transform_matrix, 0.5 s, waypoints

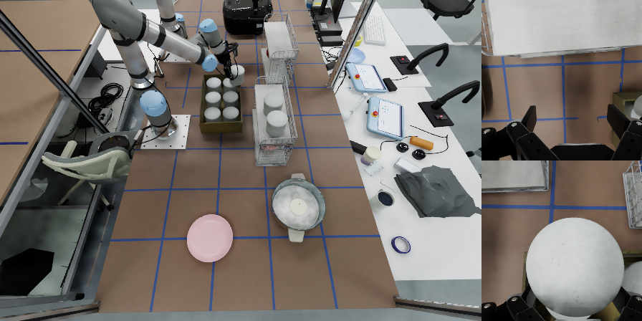R 380 -48 136, 35 1 -94, 3 -100 0, 87. L 518 233 353, 4 0 -100, -3 -100 0, 87. Camera 427 -1134 1008, 0 49 -87, 100 -1 -1
right matrix: 0.937 0.030 0.349 0.380 0.028 -1.000 0.009 -0.048 0.349 0.001 -0.937 0.136; gripper: 0.087
left matrix: 0.999 -0.028 0.044 0.518 -0.028 -1.000 -0.004 0.233 0.044 0.003 -0.999 0.353; gripper: 0.087

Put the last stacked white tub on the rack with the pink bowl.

right matrix: 0.937 0.030 0.348 0.381 0.028 -1.000 0.010 -0.048 0.348 0.001 -0.937 0.134; gripper: 0.047
